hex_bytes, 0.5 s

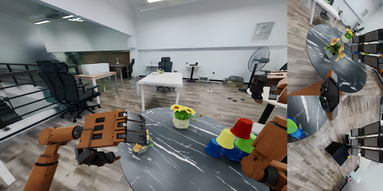R 654 224 469, 0 100 0, -97 0 25, 74, tips -132 -45 138, -176 -128 131, -154 -158 128, -129 -184 115. L -87 367 305, 9 90 43, 66 -37 65, 87, tips -133 50 136, -179 148 125, -153 175 125, -127 201 113. Base. Camera 515, 0 38 92, 100 1 0

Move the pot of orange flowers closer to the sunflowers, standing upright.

8008008008008008005C580080080080080080080080080080080080047D91DA2B984C49A53497800800800800800800800800800800800800800800803
